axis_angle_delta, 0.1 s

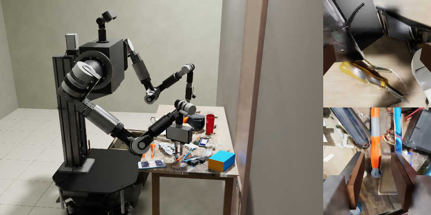R 449 -159 55, 0 3 -100, 91 -42 -1, 23. L 477 464 112, -4 -2 -100, 0 -100 2, 74. Camera 529 -1771 913, -10 93 -34, 99 11 0

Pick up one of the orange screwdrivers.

right position: -0.6 -0.9 0.0; rotation: -0.83 0.02 -0.56 1.8; gripper: 2.3
